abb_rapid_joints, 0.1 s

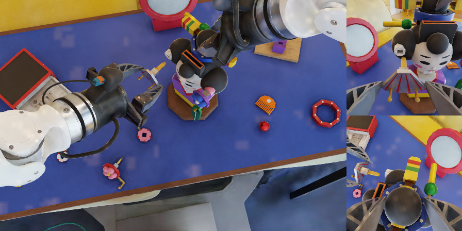R joints 16 -24 -20 -121 94 47 -3, 427 -92 439, 36 44 -82, 78 -63 0, 45. L joints -28 -45 76 -123 -85 -32 11, 401 33 366, 52 -73 -45, -81 -59 3, 53. Camera 78 31 1036, 34 -5 -94, -15 -99 0
T_ROB_R: MoveAbsJ [15.9,-23.7,-20.0,-120.8,94.1,46.8,-2.5], vmax, fine, tool0;
T_ROB_R: g_MoveTo 44.9;
T_ROB_L: MoveAbsJ [-27.6,-44.9,76.4,-123.0,-84.6,-31.6,11.0], vmax, fine, tool0;
T_ROB_L: g_MoveTo 53.1;

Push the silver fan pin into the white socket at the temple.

T_ROB_R: g_MoveTo 0.0;
T_ROB_L: MoveAbsJ [-27.4,-45.4,75.8,-122.4,-85.3,-31.3,10.7], vmax, fine, tool0;
T_ROB_L: g_MoveTo 12.3;
